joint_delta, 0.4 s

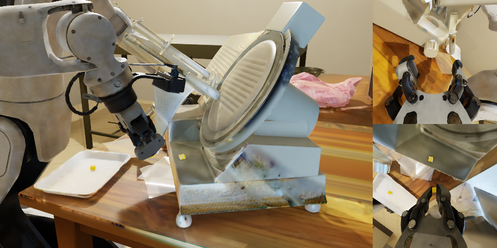R joints -45 -33 46 -102 -27 -14 69, 451 -240 120, 30 32 -90, 74 -68 0, 10. L joints 82 -38 -58 -84 23 -55 -6, 352 189 100, 33 -93 -18, -74 -37 56, 84. Camera 707 -825 387, -28 90 -32, 96 29 -1

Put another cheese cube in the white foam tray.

R344623498295472636389498 L500500500500500500500501
